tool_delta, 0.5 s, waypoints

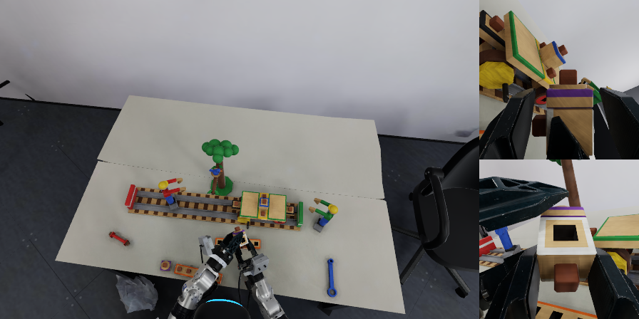R 17 968 246, -40 -19 90, 86 25 44, 31. L 5 950 260, 59 0 81, 40 -87 -29, 51. Camera 1073, 1 87 49, 100 -1 0

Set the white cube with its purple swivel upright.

R500500500500500500469 L500501461501500501501
